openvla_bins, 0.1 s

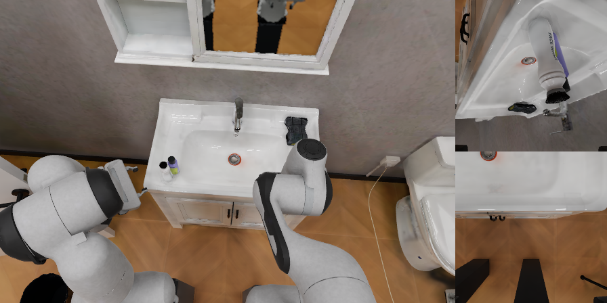R 192 130 917, -2 48 88, 100 7 -2, 78. L -340 110 1108, 76 -25 59, -47 -85 24, 78. Camera 1185, 1 -47 -89

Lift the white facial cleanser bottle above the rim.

128 128 128 128 128 128 255 128 129 135 124 130 114 255
